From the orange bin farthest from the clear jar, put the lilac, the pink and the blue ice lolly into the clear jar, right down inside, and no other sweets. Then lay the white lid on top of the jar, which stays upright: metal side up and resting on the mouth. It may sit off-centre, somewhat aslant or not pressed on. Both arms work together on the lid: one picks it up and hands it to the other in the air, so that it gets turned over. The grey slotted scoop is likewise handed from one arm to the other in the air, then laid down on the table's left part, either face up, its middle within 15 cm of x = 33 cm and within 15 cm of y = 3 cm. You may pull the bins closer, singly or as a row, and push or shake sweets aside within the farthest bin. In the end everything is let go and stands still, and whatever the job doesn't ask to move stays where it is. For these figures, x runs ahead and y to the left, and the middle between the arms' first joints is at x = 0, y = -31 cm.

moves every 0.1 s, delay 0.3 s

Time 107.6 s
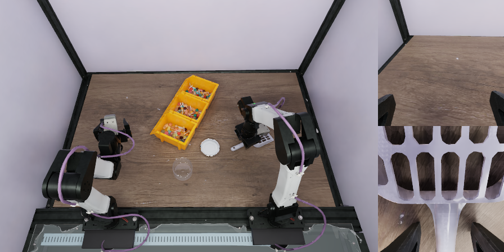C559 R556741371500600499543499410045 L415713384479523595598504520088

R500501500500500500460
R501501499499500500470
R501501498499500499480
R501501498499500499480
R500501498499500500480
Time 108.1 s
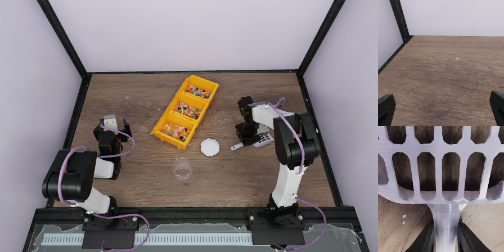C559 R556741371500600500543500410020 L415713384479523595598504520088

R500501498
R500501498
hold
R501501498
R501501498
R500501498
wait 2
R500487499500500500490 L510497498501508499473
R499473499501499500490 L519495496501516498473
R494463500507493501490 L528492494502523498482
R488453502514487503490 L533488493503527497500
R478448508526477506490 L537488493504530497500
R471449509533470508490 L539491492503531497500
